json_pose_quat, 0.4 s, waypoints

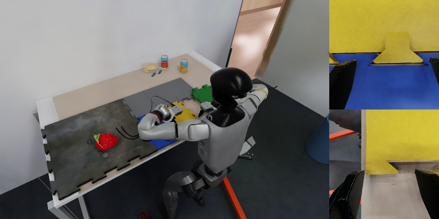R 193 -86 34, 1 59 -81, 100 3 4, 59. L 231 91 49, 5 -46 -89, -100 -5 -3, 83. Camera -354 467 828, 63 -35 -69, -48 -88 0
{"right": {"position": [0.193, -0.086, 0.034], "rotation": [0.208, -0.656, -0.688, -0.230], "gripper": 0.059}, "left": {"position": [0.231, 0.091, 0.049], "rotation": [0.153, 0.700, -0.674, 0.182], "gripper": 0.083}}

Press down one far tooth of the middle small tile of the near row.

{"right": {"position": [0.260, -0.063, 0.064], "rotation": [0.228, -0.707, -0.611, -0.274], "gripper": 0.018}, "left": {"position": [0.242, 0.099, 0.070], "rotation": [0.170, 0.700, -0.672, 0.173]}}
